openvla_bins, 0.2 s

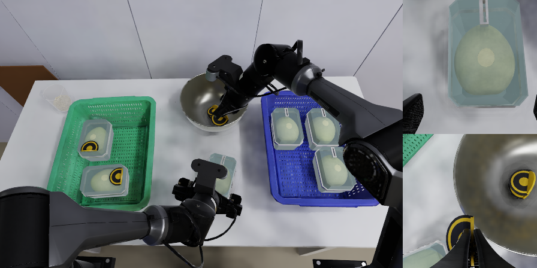R 56 -61 685, -39 38 84, 63 -55 55, 2. L 23 147 654, 15 -1 99, 95 28 -14, 99. Camera 728, -4 -50 -87

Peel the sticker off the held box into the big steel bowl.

125 110 164 144 158 149 0 109 118 114 124 135 148 255
